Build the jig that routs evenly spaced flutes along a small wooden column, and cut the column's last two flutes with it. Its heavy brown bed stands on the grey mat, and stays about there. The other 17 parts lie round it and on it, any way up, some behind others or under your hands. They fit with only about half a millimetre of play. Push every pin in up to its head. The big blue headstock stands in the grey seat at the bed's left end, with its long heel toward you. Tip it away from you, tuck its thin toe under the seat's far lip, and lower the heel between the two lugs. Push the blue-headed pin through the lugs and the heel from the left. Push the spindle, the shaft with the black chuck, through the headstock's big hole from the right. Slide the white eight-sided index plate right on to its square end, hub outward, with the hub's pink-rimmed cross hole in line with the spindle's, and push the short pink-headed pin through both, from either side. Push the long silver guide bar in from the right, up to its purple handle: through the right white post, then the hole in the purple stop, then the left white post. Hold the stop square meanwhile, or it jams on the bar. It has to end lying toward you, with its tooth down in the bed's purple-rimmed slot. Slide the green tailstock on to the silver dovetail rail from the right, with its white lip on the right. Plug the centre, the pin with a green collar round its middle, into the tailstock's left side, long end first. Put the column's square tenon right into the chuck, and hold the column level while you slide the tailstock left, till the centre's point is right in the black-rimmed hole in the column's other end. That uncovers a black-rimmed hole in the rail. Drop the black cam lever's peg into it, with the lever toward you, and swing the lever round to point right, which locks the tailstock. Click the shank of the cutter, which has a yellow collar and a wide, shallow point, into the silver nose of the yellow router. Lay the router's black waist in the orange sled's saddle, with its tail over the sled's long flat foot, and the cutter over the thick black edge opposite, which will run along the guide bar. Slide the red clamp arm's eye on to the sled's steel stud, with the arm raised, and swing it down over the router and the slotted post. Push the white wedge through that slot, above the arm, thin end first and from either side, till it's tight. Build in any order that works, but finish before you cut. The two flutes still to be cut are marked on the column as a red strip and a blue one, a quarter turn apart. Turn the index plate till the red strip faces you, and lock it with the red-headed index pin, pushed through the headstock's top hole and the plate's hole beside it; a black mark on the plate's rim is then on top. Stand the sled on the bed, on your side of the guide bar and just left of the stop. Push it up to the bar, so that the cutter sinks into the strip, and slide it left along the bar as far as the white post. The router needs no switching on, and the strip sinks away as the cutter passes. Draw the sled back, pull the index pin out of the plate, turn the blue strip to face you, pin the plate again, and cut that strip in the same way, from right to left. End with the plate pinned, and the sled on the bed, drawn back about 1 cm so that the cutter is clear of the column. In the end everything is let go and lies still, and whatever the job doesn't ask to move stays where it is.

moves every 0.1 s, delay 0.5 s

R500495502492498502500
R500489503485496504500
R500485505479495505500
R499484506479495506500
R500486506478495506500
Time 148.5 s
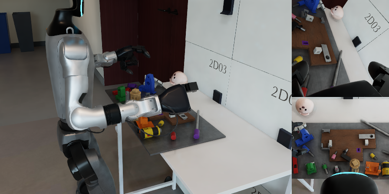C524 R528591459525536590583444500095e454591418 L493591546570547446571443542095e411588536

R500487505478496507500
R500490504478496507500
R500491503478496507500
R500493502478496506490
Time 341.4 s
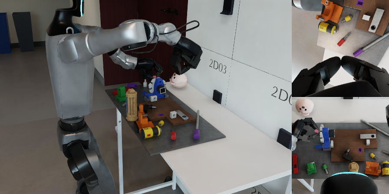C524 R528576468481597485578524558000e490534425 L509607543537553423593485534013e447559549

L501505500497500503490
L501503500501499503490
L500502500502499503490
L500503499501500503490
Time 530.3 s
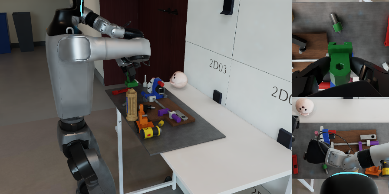C524 R482600527527596508464502593026e493552462 L490582554516599501598484512034e424535553

R501497501
hold
hold
hold
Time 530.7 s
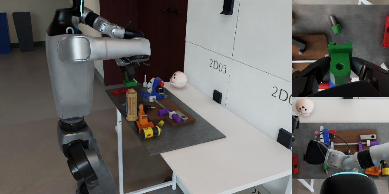C524 R481600527526596508464501593026e493552462 L490582554516599501598484512034e424535553

hold
R511486490500508500490
R522471480500517500490
R528469474501522500490
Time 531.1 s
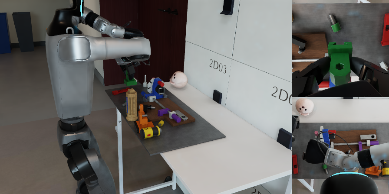C524 R481599528526596509464501593026e493551462 L490582554516599501598484512034e424535553

R524476474501521501490
R517487482500515501490
R520492481500516501490
R524496477500519500490
R520498482500515500490
R520501481500516500490
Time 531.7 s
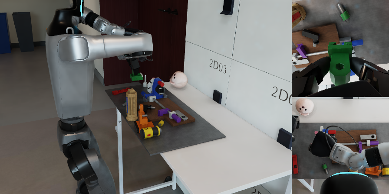C524 R489590521528596505482500598026e495547456 L490582554516599501598484512034e424535553

R523503477499518501490
R520503480499515500490
R521503479499516500490
R524504476499518500490
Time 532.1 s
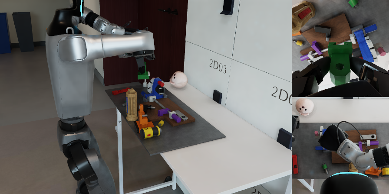C524 R497587514528596500503499600026e496545451 L490582554516599501598484512034e424535553

R520504480499515501490
R521504479499516501490
R524503476499518500490
R521502480499516500490
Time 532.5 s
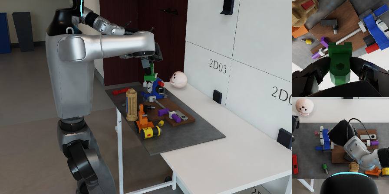C524 R504586508527596496520499598026e496544448 L490582554516599501598484512034e424535553

R522505479499516500490
R525508476499519500490
R531513471499522500490
R531518471499523500490
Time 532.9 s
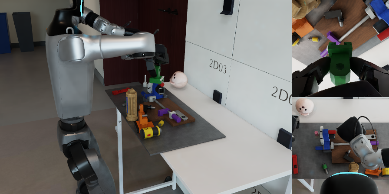C524 R511587501525596491538499593026e496545445 L490582554516599501598484512034e424535553

R522514479499516499490
R520517481499514499490
R521522481500514499490
R520523482499514500490
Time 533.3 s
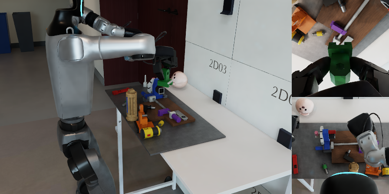C524 R519588494522597486556499583026e496546442 L490582554516599501598484512034e424535553

R520522483500514498490
R521525483500514498490
R520527482500514499490
R520524483500513499490
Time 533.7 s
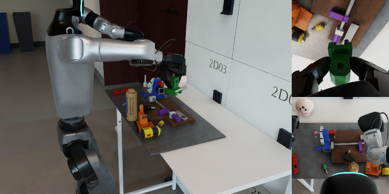C524 R527595485517597481573501569026e496551441 L490582554516599501598484512034e424535553

R518521485499512499490
R516519486499510499490
R513515489499508498490
R511512490499506498490
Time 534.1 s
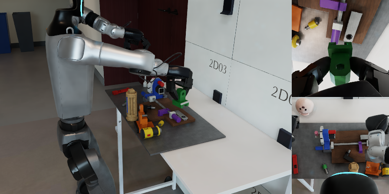C524 R533603480514597479582500557026e496557441 L490582554516599501598484512034e424535553

R507511493499504499490
R505511494
R503510496
R502510497498501499490
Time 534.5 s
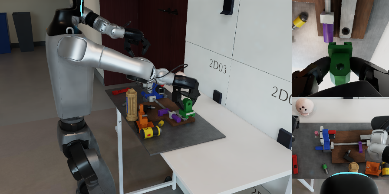C524 R538611476512597478589500546026e494563443 L490582554516599501598484512034e424535553

R502509497
R501510497
R502507497499501500490
R501505498
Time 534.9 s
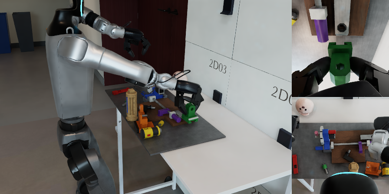C524 R541614474511597477591499541026e493566444 L490582554516599501598484512034e424535553

R501502498
R500502498
R500502498
R500502498
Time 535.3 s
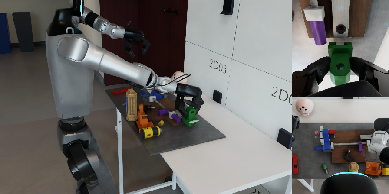C524 R541617473511597477592499540026e493568445 L490582554516599501598484512034e424535553

R499502498
R499501499
hold
hold
hold
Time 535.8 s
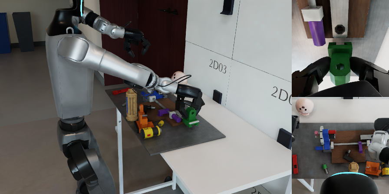C524 R541618473510597478592499539026e492568446 L490582554516599501598484512034e424535553

hold
R499499502499498500490
R498498504
R498499505
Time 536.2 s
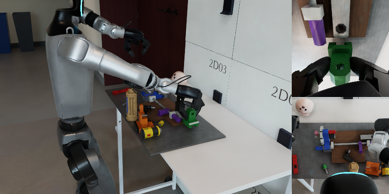C524 R541618473511597476592500539026e492569446 L490582554516599501598484512034e424535553

R500499505
R501500504
R501500502
R501499501
R500498501
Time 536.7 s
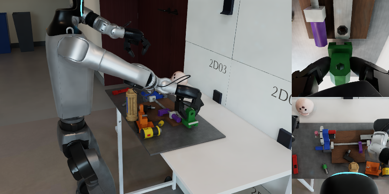C524 R541618473511596476591500541026e492569446 L490582554516599501598484512034e424535553

R501498502
R502498502
R503499502
R503500502
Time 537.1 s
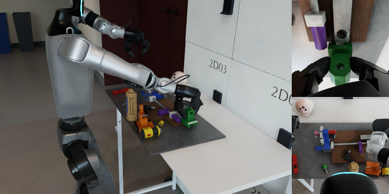C524 R540618475511596476591500541026e492569447 L490582554516599501598484512034e424535553

R502501502
R501501502
hold
R499501501
R499500501
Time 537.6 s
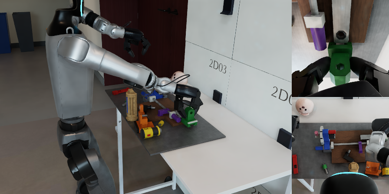C524 R541618475511596475591500541026e492569448 L490582554516599501598484512034e424535553

R498500501
R499500501
R501500501
R502500501
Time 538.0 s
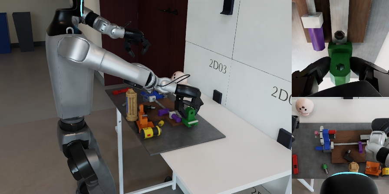C524 R541619475511596475591500541026e492569448 L490582554516599501598484512034e424535553

R502501502
R501502502
R500502502
R498501502
R497500502
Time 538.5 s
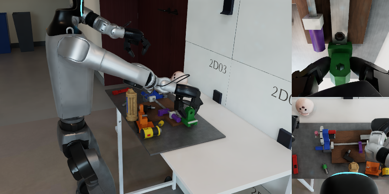C524 R541619476511596475591500541026e492569448 L490582554516599501598484512034e424535553

R497499502
R498499502
R500499501
R501499502
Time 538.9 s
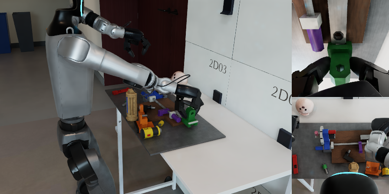C524 R541619476511596475592500540026e492569449 L490582554516599501598484512034e424535553

R501500502
R501500503
R500501503
R500501503
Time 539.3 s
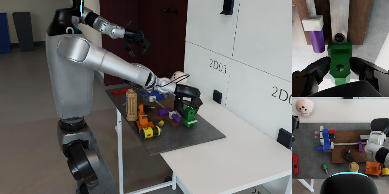C524 R541619476512596475591500541026e492569449 L490582554516599501598484512034e424535553

R499500503
R498500503
R498499503
R498498503
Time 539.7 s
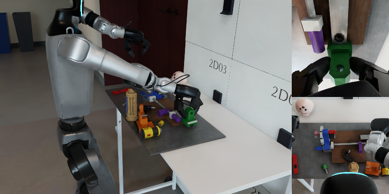C524 R541619476511596475592500540026e492569449 L490582554516599501598484512034e424535553

R499499503
R500499503
R499499503
R496498504
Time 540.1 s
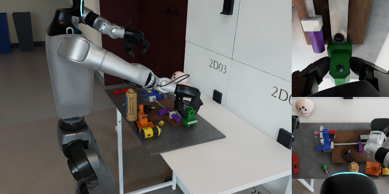C524 R541619476511596475592500540026e492569449 L490582554516599501598484512034e424535553

R496498503
R497498503
R498499501
hold
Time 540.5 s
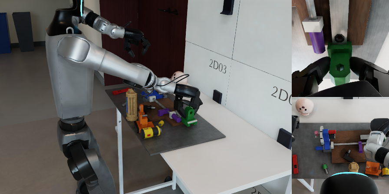C524 R540619477511596475591500540026e492569449 L490582554516599501598484512034e424535553

hold
hold
hold
hold
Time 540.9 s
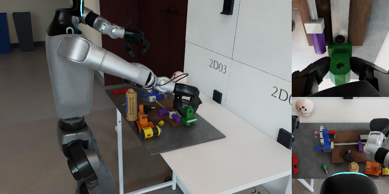C524 R540618477512596476591499541026e492569449 L490582554516599501598484512034e424535553

hold
hold
R501501498
R501501496
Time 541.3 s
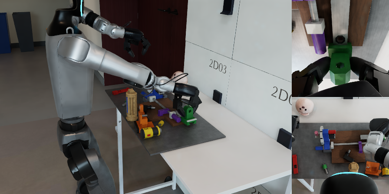C524 R540618477512596476591499541026e492569449 L490582554516599501598484512034e424535553

R501501497
R500502497
R499501497
R498500497
R499499498
R501498499
R503500500
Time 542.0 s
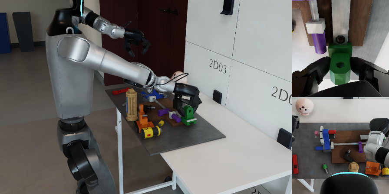C524 R540618477511596476591500542026e492569449 L490582554516599501598484512035e424535553

R505501501
R504502501
R502503502
R500501503501498498490
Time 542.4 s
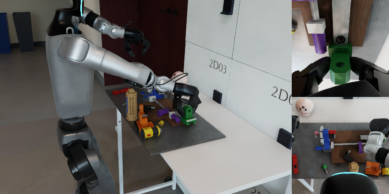C524 R539618477511596476591500542026e492569449 L490582554516599501598484512035e424535553

R498500503501498498490
R498498503501497499490
R498497503
R500497503
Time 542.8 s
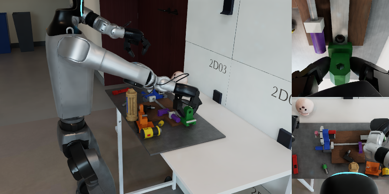C524 R540619476509596475592501539027e492569449 L490582554516599501598484512035e424535553

R502497503
R503499503
R504501504
R503502503
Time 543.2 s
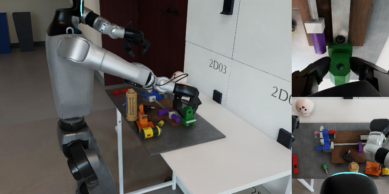C524 R539618477511596475591500541026e492569449 L490582554516599501598484512035e424535553

R502502503
R499501504
R497500503
R499499504
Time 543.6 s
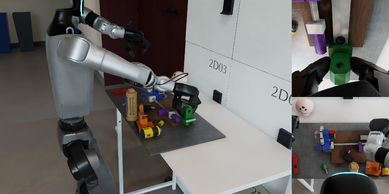C524 R539618477510596475591501541027e492568449 L490582554516599501598484512035e424535553

R500498504
R501499503
R501499503
R501499502
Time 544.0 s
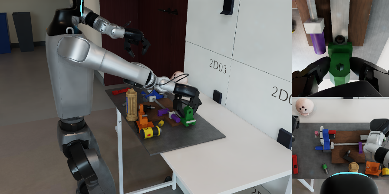C524 R539619477510596475592501540026e492569450 L490582554516599501598484512035e424535553

R501499502
R501499502
R501499501
R501499502
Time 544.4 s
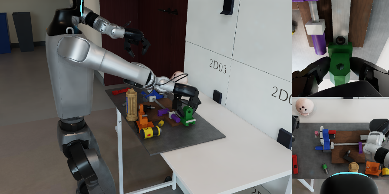C524 R539618477510596475591501541026e492569449 L490582554516599501598484512035e424535553

R501499502
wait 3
R499499501499503499490
R497499501499505498490
R498498501498502498490
R498499502497498498490
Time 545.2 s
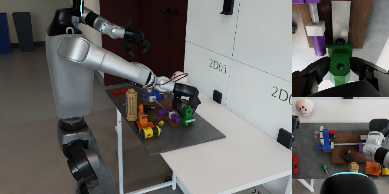C524 R539619478510596476591501541026e492569450 L490582554516599501598484512035e424535553

R499499501499496500490
R499499501502496501490
R499499501504498502490
R499500502505502502490
R498500502503505502490
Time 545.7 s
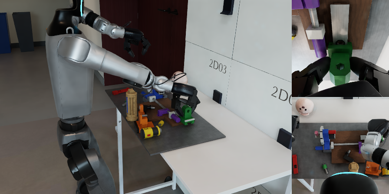C524 R538618479511596474592500539026e491569451 L490582554516599501598484512035e424535553

R498500503501506501490
R497500505498504499490
R497500505496502498490
R497499506496497499490
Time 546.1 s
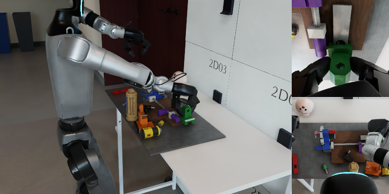C524 R538618479511597476591500542026e492569450 L490582554516599501598484512035e424535553

R497500507498494500490
R496500508501495501490
R496500509503497502490
R497499508503498502490
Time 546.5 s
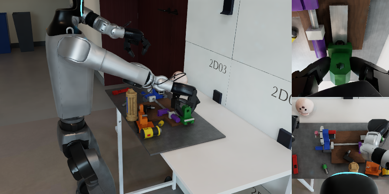C524 R538618479511596475593499537026e491570452 L490582554516599501598484512035e424535553

R497500508503498502490
R497500508502498501490
R497500508502498501490
R497500507
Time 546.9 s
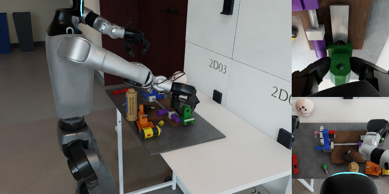C524 R538618479512595473592499538026e491569453 L490582554516599501598484512035e424535553

R497500507502498501490
R497500507
R498500506
R498500504
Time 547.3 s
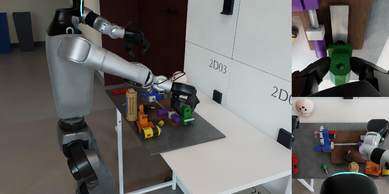C524 R538618479511596474593500538026e491569452 L490582554516599501598484512035e424535553

R499500503
R499500503
R499500503
R499500503
R499500503
